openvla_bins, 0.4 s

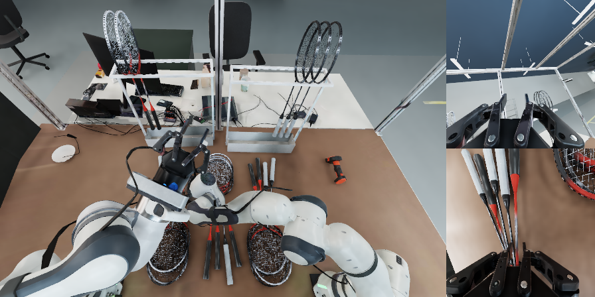R -230 306 1077, -47 51 72, 87 38 31, 28. L -63 -49 467, 45 -89 3, 89 45 0, 47. Camera 1116, 3 -58 -81

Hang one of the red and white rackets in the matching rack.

128 127 128 128 128 128 80 129 128 128 128 128 128 134
